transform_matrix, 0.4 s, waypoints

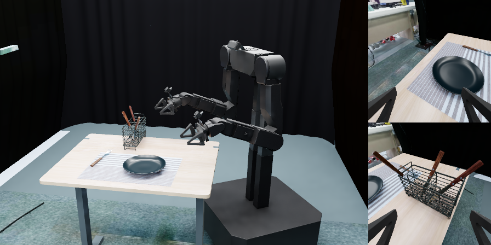R 449 -217 183, 95 3 -32, 3 -100 -1, 100. L 451 236 181, 96 1 -29, 0 -100 -1, 92. Camera 987 1689 829, -32 -88 -34, -94 34 0
right matrix: 0.324 0.027 0.946 0.449 0.002 -1.000 0.028 -0.217 0.946 -0.007 -0.324 0.183; gripper: 0.100
left matrix: 0.291 0.003 0.957 0.451 -0.010 -1.000 0.007 0.236 0.957 -0.012 -0.291 0.181; gripper: 0.092

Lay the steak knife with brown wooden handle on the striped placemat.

right gripper: 0.099
left matrix: 0.207 -0.142 0.968 0.475 0.073 -0.984 -0.160 0.164 0.976 0.104 -0.193 0.174; gripper: 0.081
